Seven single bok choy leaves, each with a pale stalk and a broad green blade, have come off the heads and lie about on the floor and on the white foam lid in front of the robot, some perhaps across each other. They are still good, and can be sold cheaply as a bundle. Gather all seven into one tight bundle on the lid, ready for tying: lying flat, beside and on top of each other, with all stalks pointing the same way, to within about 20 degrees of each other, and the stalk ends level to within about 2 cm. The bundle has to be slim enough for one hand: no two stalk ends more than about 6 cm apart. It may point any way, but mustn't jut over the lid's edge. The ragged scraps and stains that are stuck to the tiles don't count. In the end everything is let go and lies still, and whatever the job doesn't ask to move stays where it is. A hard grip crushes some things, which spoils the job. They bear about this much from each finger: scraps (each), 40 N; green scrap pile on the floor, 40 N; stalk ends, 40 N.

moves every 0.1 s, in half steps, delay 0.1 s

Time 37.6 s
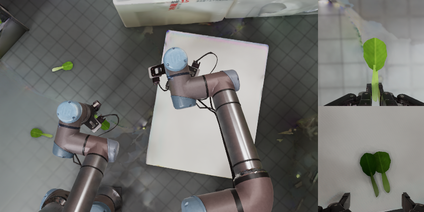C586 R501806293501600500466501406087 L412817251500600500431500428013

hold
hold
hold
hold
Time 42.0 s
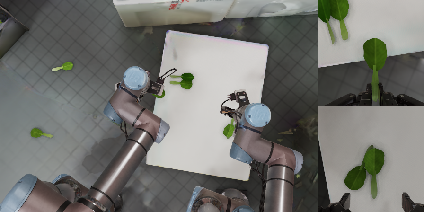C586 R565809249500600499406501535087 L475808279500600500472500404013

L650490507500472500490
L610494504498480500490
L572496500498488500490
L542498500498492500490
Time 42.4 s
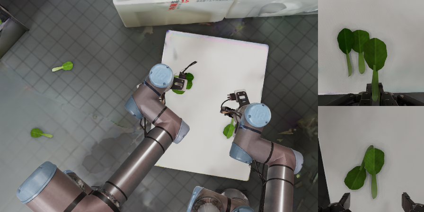C586 R565809249500600499406501535087 L492807280500600500483500402013

L522500500
L512500501
L506500501
hold
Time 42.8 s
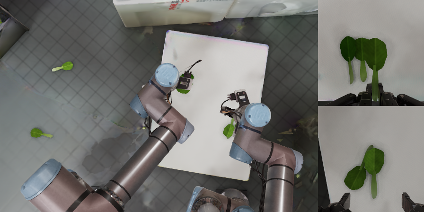C586 R565809249500600499406501535087 L494807280500600499484499401013

hold
hold
hold
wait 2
R502512502500500500460 L506510499
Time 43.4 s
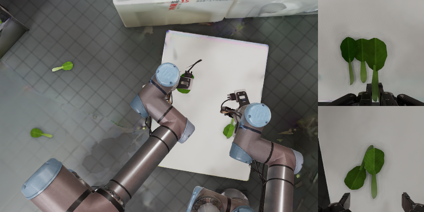C586 R565809249500600499406501535087 L495807280500600499485499401013

R504524504500500500460 L514518497
R503534506500498500460 L520526496
R504544504 L524532496
R504546504500498500460 L527536494
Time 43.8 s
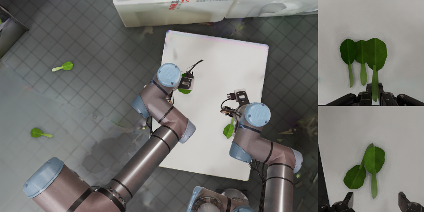C586 R565811250500600500406501535061 L496809280500600499485499401013

R504542504500498500466 L524532496
R504538502500498500481 L518530496
R502534500500498500481 L510528497
R502526500500500500485 L506524499
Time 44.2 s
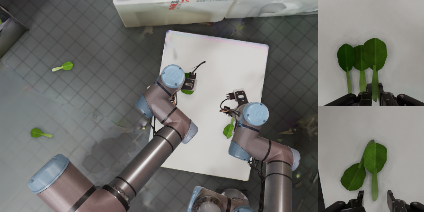C586 R565816251500600500406501534032 L499812280500600499485499401013

R500522498500500500495 L502520498
R500514498 L500514500
R500510498 L500508500
R500506498 L498506500
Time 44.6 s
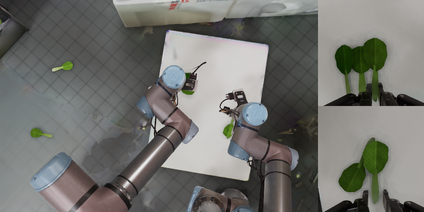C586 R565818251501600500406501534027 L500814280500600499485499401013

R500504498
R500502498498500500472 L498502498502500500514
R500502498498500500472 L498502500502500500509
R500502498498500500472 L500500500500500500509
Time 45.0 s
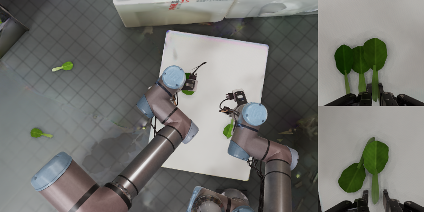C586 R566819251501600500406501534027 L499815279500600499485499401013

L500498500500500500509
R500500500500500500481
R500500500500500500488
R500500500500500500488
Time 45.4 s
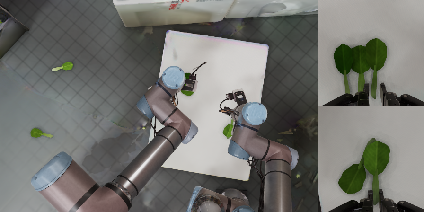C586 R566819250501600499406501534012 L499815279500600499485499401021

R500500500500500500488
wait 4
R500490500 L500492500
R500480500 L500482500
R500470500500484500490 L500472500
R500462502502466500490 L500466500
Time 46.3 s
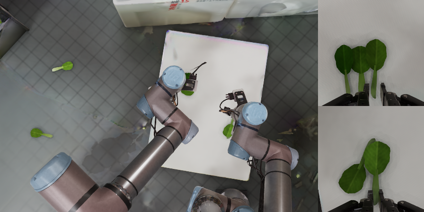C586 R566818250501600499406501533011 L500813279500600499485499401021

R500460502502450500490 L500462500500484500540
R500458500500440500490 L500460500500466500540
R500458500500434500490 L500460500500450500540
R500456500500432500490 L500458500500440500540
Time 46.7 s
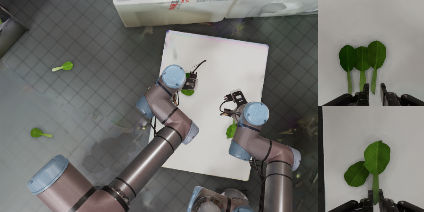C586 R566813250501600499401501513011 L500809280500600499493499400036

R500466500500446500490 L498468500500452500540
R500476500500464500490 L498478500500466500538
R500486500500480500490 L498488500500480500526
R500492500500490500490 L500494500500490500525
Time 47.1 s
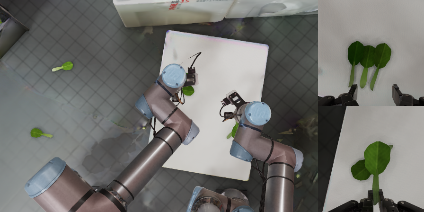C586 R566809250501600499400501492011 L500805279500600499512499401075

L500498500500494500512
hold
hold
hold
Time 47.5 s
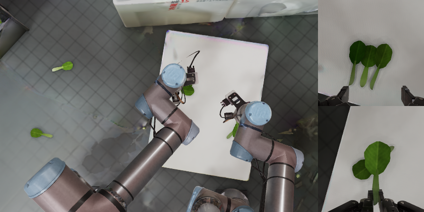C586 R566809250501600499401501490011 L500805279500600499514499401088

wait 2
L494502501500498500500
L473502508500490500500
L442504515500476500500
L404508524500458502500
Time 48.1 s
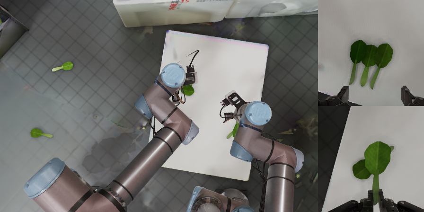C586 R566809251501600499401501490011 L498805280500600499517499401088

L363510528500440502500
L323512531500422502500
L285516527500406500500
L253518518500392500500
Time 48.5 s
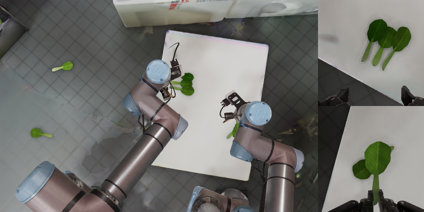C586 R566809251501600500400501490011 L481806284500600499542499409088

L227520504500378500500
L285516497500404500500
L273518482500396500500
L258520465500388500500
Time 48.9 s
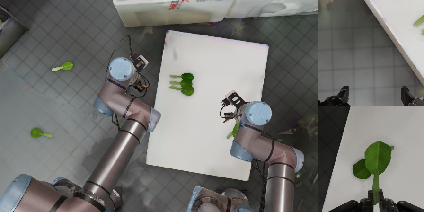C586 R566809251501600500400501490011 L452808285500600499578499437088

L230524442500372500500
L284520447500396502500
L275522428500388502500
L271524408500380502500
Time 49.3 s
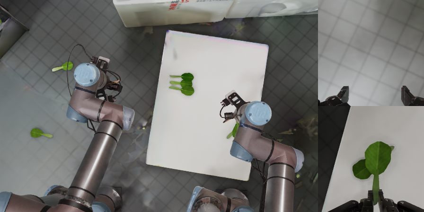C586 R566809251501600500400501490011 L423810279500600499598500480088

L255528382500368500500
L308522401500394500500
L310524383500388500500
L319524368500386500500
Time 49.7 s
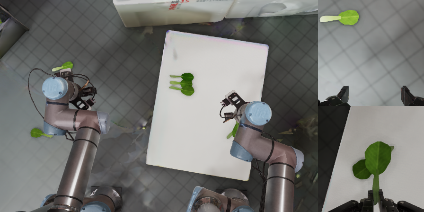C586 R566809251501600500400501490011 L396813267500600499596500529088

L316528349500378500500
L322528336500374500500
L338528331500376500500
L360528335500386500500
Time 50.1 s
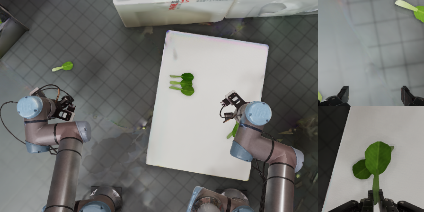C586 R566809251501600499400501490011 L374816250501600500570500572088

L385524347500398500500
L409522366500412500500
L431518390500430500500
L453514420500448500500
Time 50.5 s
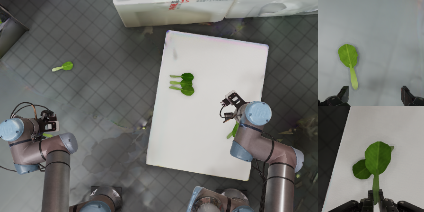C586 R566809251501600499400501490011 L361819232501600500534500594088

L471510447500468500500
L485506471500482500500
L493504483500490500500
L497502492
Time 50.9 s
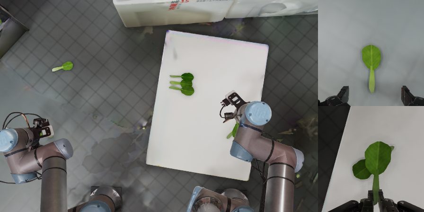C586 R566809251501600499400501490011 L357820226501600500522500598088

L498502496
hold
hold
hold
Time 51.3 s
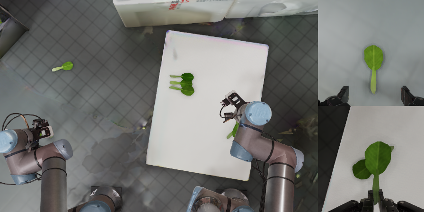C586 R566809251501600499401501490011 L357820226501600500520500598088

R493498507500494500490
R473494530500476500490
R439486559500450500490
R395478593500420500490
R347476619500392500490
R297476635500370500490
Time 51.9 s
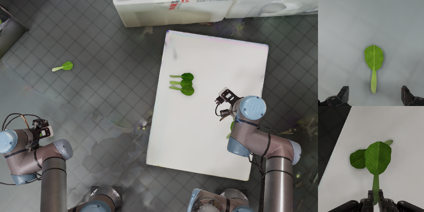C586 R557807258501600499406500467011 L357820226501600500520500598088

R330482608500394500490
R298486605500384500490
R271492592500378500490
R242498584500370500490
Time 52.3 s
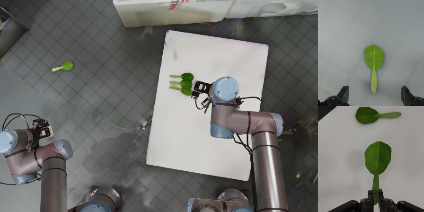C586 R534805273501600500433500426011 L357820226501600500520500598088

R290500560500398500490
R291504544500402500490
R313508528500416500490
R344508518500432500490
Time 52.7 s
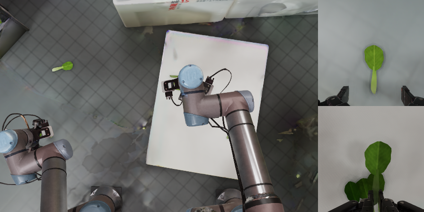C586 R508805280501600500472500404011 L357820226501600500520500598088

R389506510500452500490
R431504506500472500490
R464502503500484500490
R484500503500492500490
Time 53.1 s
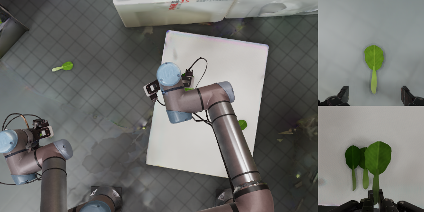C586 R495806281501600500491500400011 L357820226501600500520500598088

R492500503
hold
hold
hold
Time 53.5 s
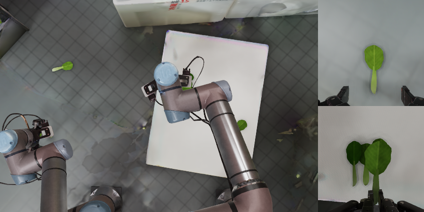C586 R493806282501600500493500400011 L357820226501600500520500598088

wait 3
R508508499 L502512498
R516518497 L504524498
R522526498 L504536498
R526532496 L506544497500502500500
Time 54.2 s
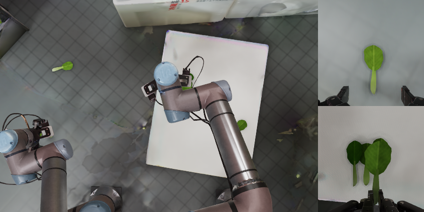C586 R494807282501600500493500400011 L357821226501600500520500598088

R528536496 L506548497
R524532496 L506542497
R518530498 L504538496
R512528499 L504534498
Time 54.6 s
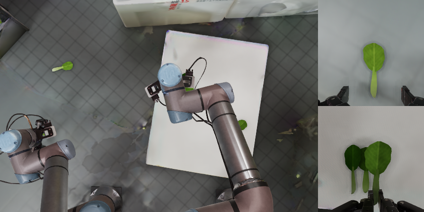C586 R497810281501600500493500400011 L358826226501600501521499598088

R508524499 L502526498500500500467
R504518498 L502520498498500500467
R504514500500500500514 L502514498498500500460
R502508500500500500509 L502510498498500500460
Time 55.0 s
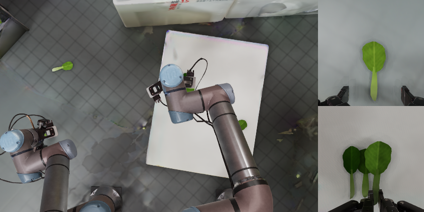C586 R498813281501600500493500400011 L358829226501600500521500598073

R502506500500500500509 L500506498500500500460
R502504500500502500509 L500504498500500500460
R502502498500502500508 L500504498500500500460
L500502498500500500460
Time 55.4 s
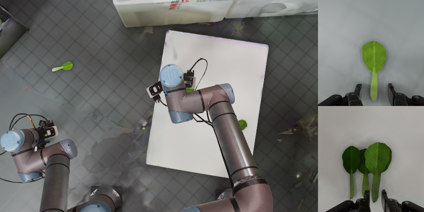C586 R498814281501600500493500400019 L358830226501600500521500598034

L500502498500500500466
L500500498500500500480
L500500500500500500489
L500500500500500500489
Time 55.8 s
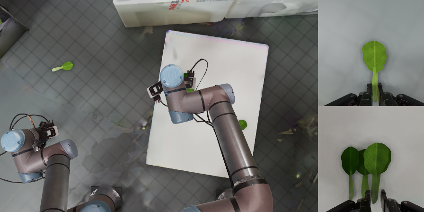C586 R498814281501600500492500400020 L358830226501600500521500598011

L500500500500500500489
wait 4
R500490502 L500490500
R500480502 L500480500
R500470502 L500470500500518500490
R500464502 L498462502500534500490
R500462500500482500540 L498458502500550500490
R500460500500466500540 L498456502500560500490
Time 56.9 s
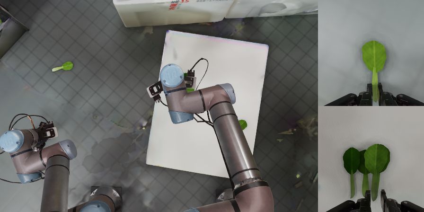C586 R498810281501600500493500400020 L358827225501600500530500596011

R500458500500450500540 L500456502500566500490
R500458500500440500540 L500456502502568500490
R500468500500450500540 L500466502502552500490
R500478500500464500540 L500476504502536500490
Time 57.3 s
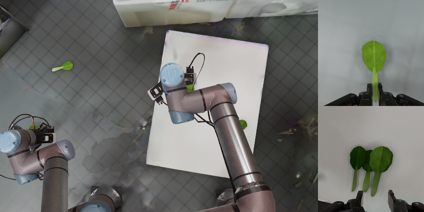C586 R498805281501600500513500401060 L358822225501600499554500584011

R500488500500480500527 L500484502502520500490
R500494502500490500527 L500490504500510500490
R500496502500496500522 L500494502
R500498502500498500510 L500496502
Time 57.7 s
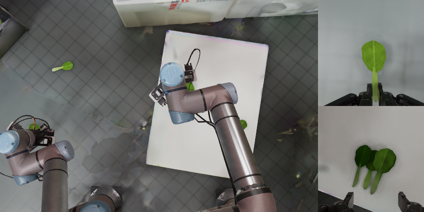C586 R498804281500600500522500402087 L358820225501600500561500579011

L500496502
hold
hold
hold
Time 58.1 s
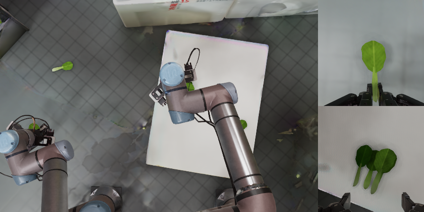C586 R498803281500600500522500403087 L358820225501600500561500579011

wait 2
R506500497
R527496492500496500500
R558492483500492500500
R593486468500484500500
R627482453500478500500
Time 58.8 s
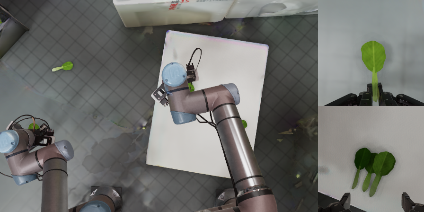C586 R502803280501600500524500403087 L358820226501600500561500579011

R654480433500472500500
R674482415500468500500
R686486396500464502500
R688494376500462502500
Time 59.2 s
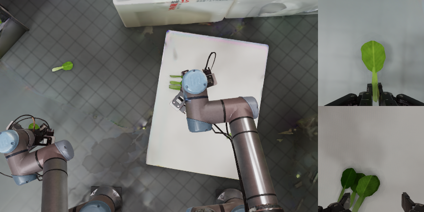C586 R521800272500600500535500406087 L358820226501600500561500579011

R683504361500460500500
R670514350500458500500
R652524345500458500500
R632532345500458500500
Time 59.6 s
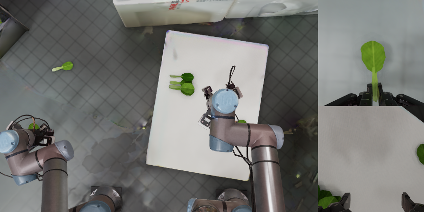C586 R543801256500600500550500414087 L358820225501600500561500579011

R609540351500462500500
R588544363500464500500
R569544380500470500500
R551538402500476500500
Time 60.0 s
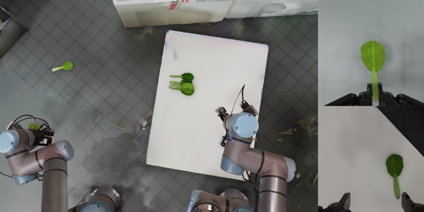C586 R557805238500600500563500423087 L358820225501600500561500579011

R532530429500482500500
R520520454500488500500
R510512473500492500500
R505508486
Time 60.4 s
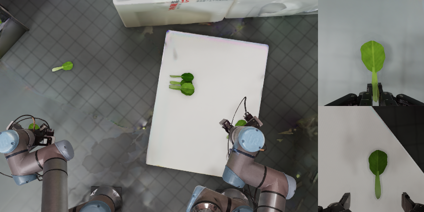C586 R561808230500600500569500427087 L358820225501600500561500579011

R501504494
R500502496
hold
hold
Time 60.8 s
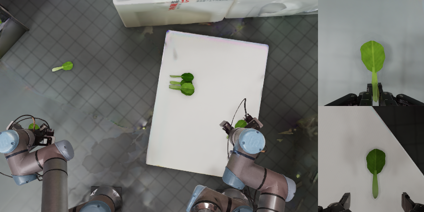C586 R561809230500600500569500428087 L358820225501600500561500579011

hold
L501500506500504500490
L508498521500512500490
L520494546500526500490
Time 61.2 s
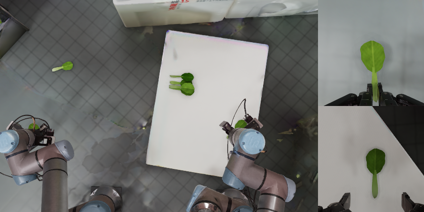C586 R561809229500600500569500428087 L358820226501600500562500579011

L536488575500544500490
L555482607500562500490
L576478635500580500490
L602474660500598500490
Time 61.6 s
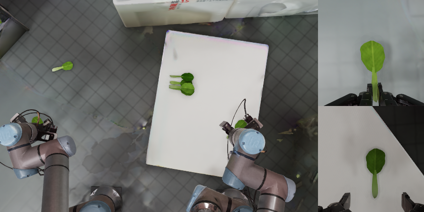C586 R561809229500600500569500428087 L363818235501600499576500565011

L631470678500612500490
L660468691500624500490
L634474648500598500490
L655474650500606500490
